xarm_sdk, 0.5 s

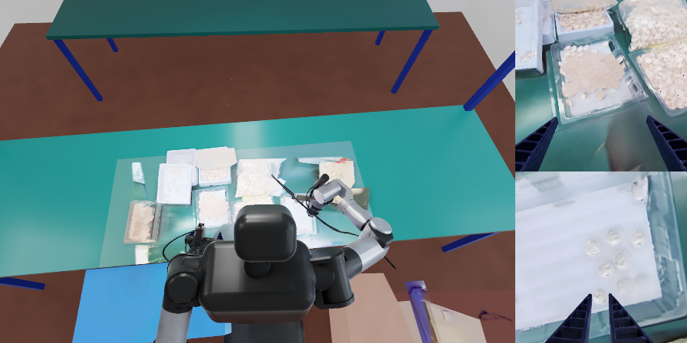R 377 -258 19, 7 25 -97, 97 -24 1, 21. L 250 225 110, 82 -12 -56, -15 -99 -1, 103. Camera -128 -11 1390, 47 0 -88, -2 -100 -1
right.set_servo_cartesian([377.2, -258.4, 19.5, 179.4, -15.2, 76.5])
right.set_gripper_position(174)
left.set_servo_cartesian([250.0, 224.9, 110.2, -178.8, -56.3, -9.4])
left.set_gripper_position(850)

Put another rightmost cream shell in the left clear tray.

right.set_servo_cartesian([377.2, -258.4, 19.5, 179.4, -15.2, 76.6])
right.set_gripper_position(86)
